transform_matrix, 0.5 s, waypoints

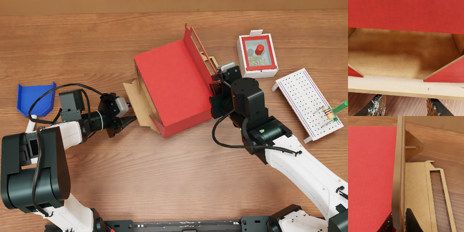R 371 -84 175, 76 34 -55, 37 -93 -5, 2. L 345 153 68, 37 -84 -40, -92 -40 -1, 39. Camera 29 36 910, 33 -1 -94, -3 -100 0
right matrix: 0.526 0.374 0.764 0.371 0.166 -0.926 0.340 -0.084 0.834 -0.052 -0.549 0.175; gripper: 0.002
left matrix: 0.153 -0.916 0.371 0.345 -0.375 -0.402 -0.836 0.153 0.914 -0.011 -0.405 0.068; gripper: 0.039

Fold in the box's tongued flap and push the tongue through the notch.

right matrix: 0.547 0.415 0.727 0.363 0.183 -0.907 0.381 -0.074 0.817 -0.075 -0.571 0.165; gripper: 0.000
left matrix: 0.159 -0.919 0.361 0.366 -0.340 -0.394 -0.854 0.117 0.927 0.013 -0.375 0.094; gripper: 0.040
